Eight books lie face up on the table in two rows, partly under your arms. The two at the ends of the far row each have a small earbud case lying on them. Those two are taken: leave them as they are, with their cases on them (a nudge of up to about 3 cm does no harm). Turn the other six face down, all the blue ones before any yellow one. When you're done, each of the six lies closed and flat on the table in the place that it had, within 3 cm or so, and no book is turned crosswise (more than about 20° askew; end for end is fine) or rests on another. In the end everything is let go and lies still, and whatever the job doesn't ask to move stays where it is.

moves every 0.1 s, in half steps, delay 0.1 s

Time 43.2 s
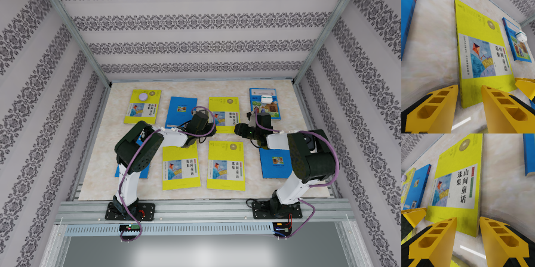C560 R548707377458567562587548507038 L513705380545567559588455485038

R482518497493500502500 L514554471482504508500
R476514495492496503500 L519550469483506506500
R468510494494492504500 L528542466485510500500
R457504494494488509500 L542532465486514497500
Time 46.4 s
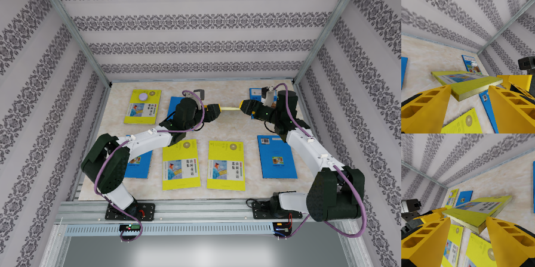C560 R546656377440541569572566524060 L515657378564532569571442461060

R444424456466466521500 L569392441473540481500
R444448456439466523500 L567434449444540484500
R442458466428468525500 L568438454434538482500
R441476464422470527500 L568448458430538481500
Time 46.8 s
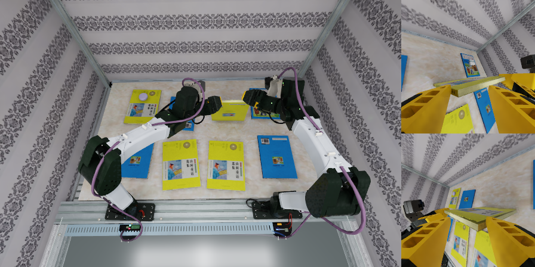C560 R547647378439549562570569515060 L515650379564542564572437469060

R442486473422472527500 L571460468433536480500
R442484483425474531500 L573456479436536477500
R441482509453472531500 L575452500463536474500
R440482521477472530500 L577450513488536471500
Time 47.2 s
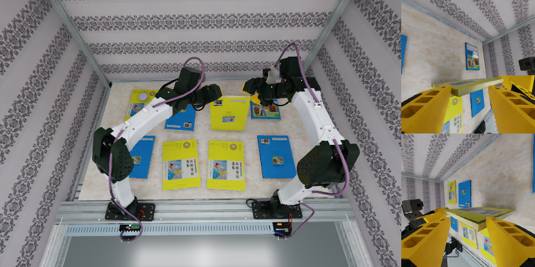C560 R547648385438566542569571490060 L516650386564562546572431493060

R438480548508472529491 L582446532517538468490
R435478577530470527491 L585442557537536465490
R431490598542468525489 L588458576550536466489
R429498609549466524493 L592468584558538467494
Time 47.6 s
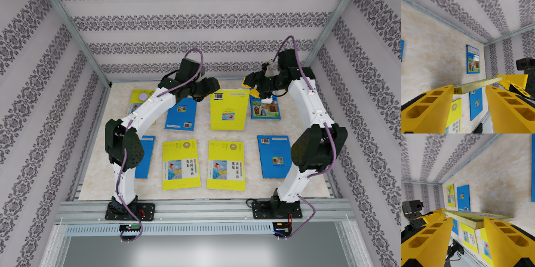C560 R549652398438564545569572492049 L516653399565559548570430491049

R429536603549466524491 L590510581559538472491
R427568596548466521494 L588546576557538475494
R426586574537466521494 L589550559548536476494
R423598553524466520500 L590546544541536478500
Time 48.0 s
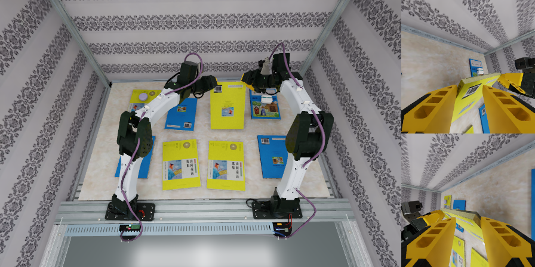C560 R551664416439557555570571504041 L516665416566549556569431479041

R420592535516466519500 L592544524532536478500
R419578526516466519500 L594534512530538479500
R418572512516470508500 L592542491527532487500
R415576503515474500500 L589558475521526495500
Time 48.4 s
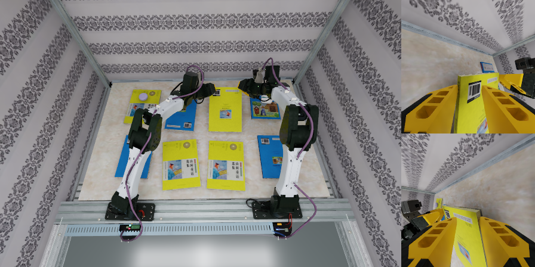C560 R551687425439556555570571506039 L516688426566548558570433476039

R410576488511478487500 L596546465520520510500
R406578482508480475500 L601542463517514522500
R404570475504480474500 L603536457515514523500
R403560472502478479500 L606526454512518520500
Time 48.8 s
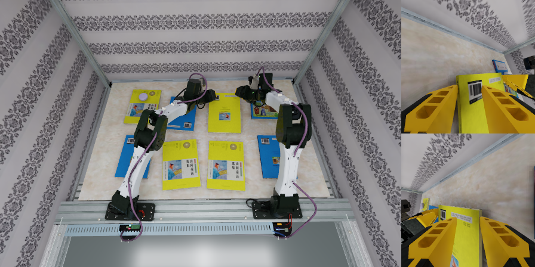C560 R550700426449564557580560505039 L516700427556554563580444478039

R406552467499476487500 L606518450509522514500
R404548464496476490500 L604516449506524511500
R403540462495474496500 L608508446505526504500
R400536458493472502500 L611508443503528499500
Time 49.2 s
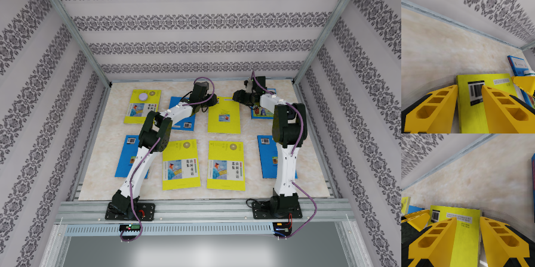C560 R550705426459570558587549503039 L517704427545560566587455481039

R400532458491472507500 L609506442500530494500
R402530459490472509500 L609504442500532489500
R403530457489472511500 L609504442498534488500
R403530457489472511500 L609504442498534488500
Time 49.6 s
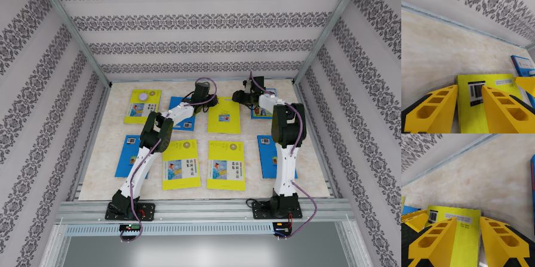C560 R550706426460571558588547503039 L517705427543561567589457481039

R403530457489472511500 L609504442498534488500
R403530457489472511500 L609504442499534487500
R403530457489472513500 L609504442499534487500
R403530457489472513500 L609502442499534487500
R436526466490478509500 L576484459503526488500
R471522476491486505500 L543466478506518490500
R499512480493492502500 L512448496512510492500
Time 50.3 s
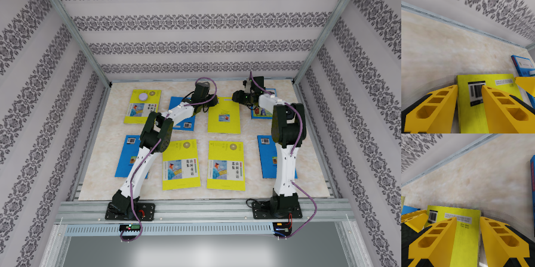C560 R550706426460571558588547504039 L517705427543561567589458481039

R525502486494498500500 L483428515516504493500
R526468478497498501500 L478424502509504495500
R518434471500496500500 L481420488505504498500
R518410455 L482406469503502499500
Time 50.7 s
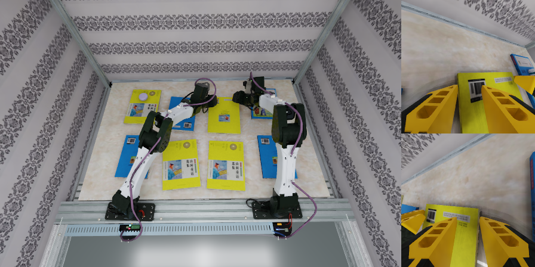C560 R551707423461573556589546503038 L516703425544561566589458481038

R512386449504496501500 L485396455500500500500
R506388425499490502500 L493400426493508502500
R504406403493486502500 L502408404486516503500
R500436364481478499500 L500428369474526507500
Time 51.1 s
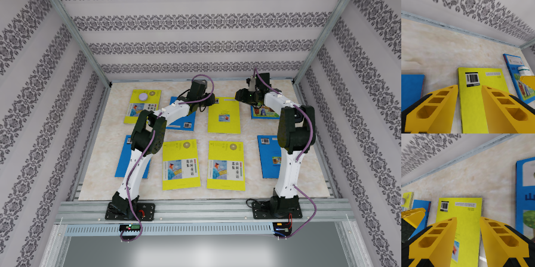C560 R552693416460572556589546505038 L512694419543563565589458481038

R500452337475474497500 L506444339464534509500
R498468316474470496500 L505466315458538513500
R496480305474466496500 L500478304456540513500
R493500291472464493500 L495500289455540515500
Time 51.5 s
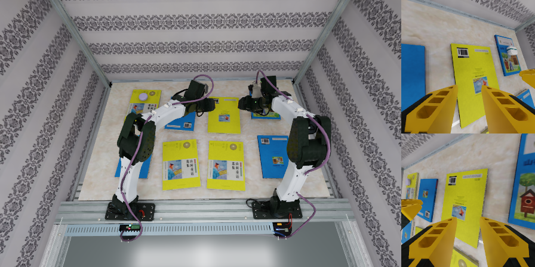C560 R552687393456578544589544510038 L512686397547574548588459477038

R490516281473464492500 L491514279453540516500
R490530309478470491500 L492522308462536515500
R492534346481476493500 L497524344470532512500
R493540405494480493500 L505524396484524502500
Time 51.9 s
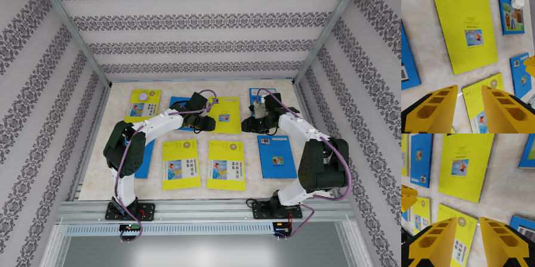C560 R552691360455585526589542517038 L511691364546586521587461469038

R496546440502486494500 L510526431493518497500
R497558460500488494500 L509550450492514499500
R498564471500490494500 L512566464492512499500
R497552486501494496500 L513558477494510498500
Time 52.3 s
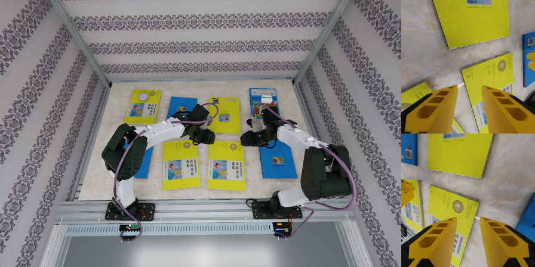C560 R552700351456587520589541519038 L510699355544589513587462468038

R500550489 L513558484494508498500
R498542493497498497500 L512550485496506499500
R496536494 L513538488497506497500
R497530492495498496500 L511532487496506499500
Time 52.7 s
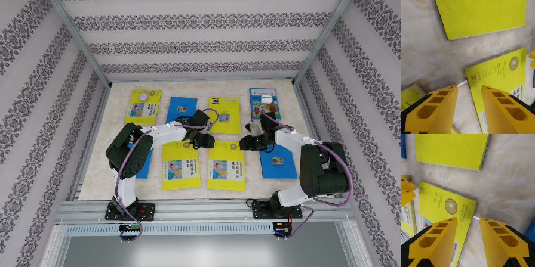C560 R551707350456587520589541520038 L510707353543590511587462468038

R500528485493500495500 L507530488496504500500
R504530478490500494500 L497538480491504505500
R508534469486502492500 L487552469487504510500
R510536465484502492500 L480558464484504513500
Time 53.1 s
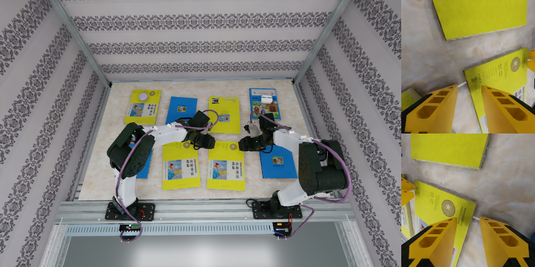C560 R551708350456588520589540520038 L511707354544589511586462467038

R512540459480502490500 L474566457481502516500
R512540459481502493500 L474566457481504516500
R510540459481502493500 L474566457481504516500
R510538459481502493500 L474566457481502516500
R510540459481502493500 L474566457481504516500
R510540459481502493500 L474566457481504516500
R510538459481500493500 L474566457481504516500
R510540459481500493500 L474566457481502516500
R510540459481500493500 L474566457481502516500
R503516471486500497500 L486548464485504511500
R493494484493500502500 L498532471487504506500
R492496488 L502534473487502506500
R492498493496500499500 L508534475489502506500
R489498496498500499500 L510534474489502506500
R489500500 L512534475489502506500
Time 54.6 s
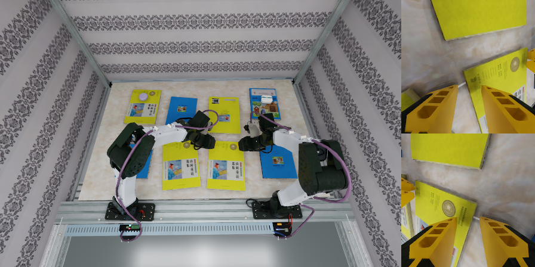C560 R550708350456588519589541520038 L511707354544589511586461467038

R491502501 L511536477489500506500
R493502502 L511534478488500508500
R492506499 L511536478488500508500
R493508497 L511536478490502509500
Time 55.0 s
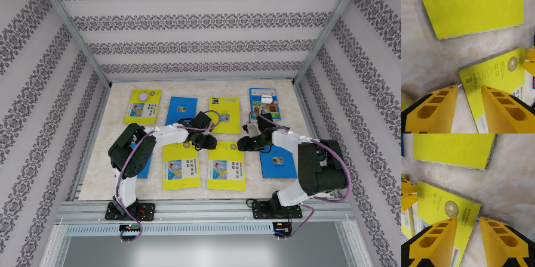C560 R549708350455587520589541521038 L513707353545589511586461467038

R493510495 L506536479490500509500
R492512493 L506536479490500509500
R488510493496500500500 L510532480489502506500
R480506492496496505500 L514530480490504504500
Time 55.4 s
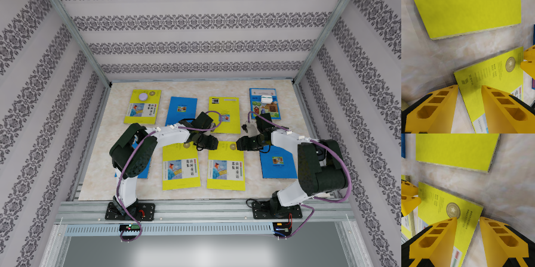C560 R548708350456587521589540520038 L514707353545589511586461467038

R472502493496494509500 L527522481491506501500
R464498494497492512500 L540514479493508495500
R455490493500488515500 L555500481496512488500
R447486492501484520500 L571484483500516478500
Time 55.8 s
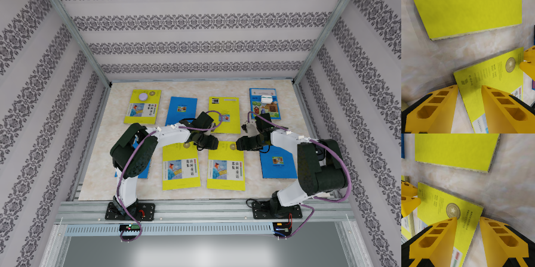C560 R548708350456587521589540520038 L514707353544589511586461467038

R445456487502480529500 L577442479502522468500
R441428481502474538500 L582400477505530459500
R441400475502470544500 L579372475506534453500
R439374469502466550500 L576344476506538447500
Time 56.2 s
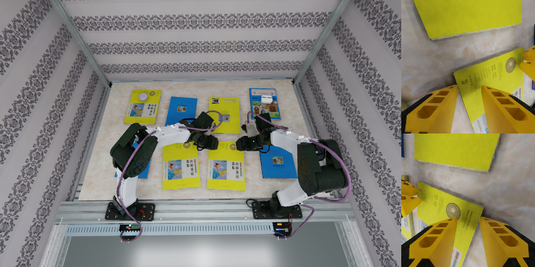C560 R548707349456588519589541521038 L514707352544589510586461467038

R439356480508468555508 L576318483511538440508
R441348487513468555508 L576306487512538436508
R447366494515474549505 L576318492515534439505
R449382497515476545500 L574334493518530445500
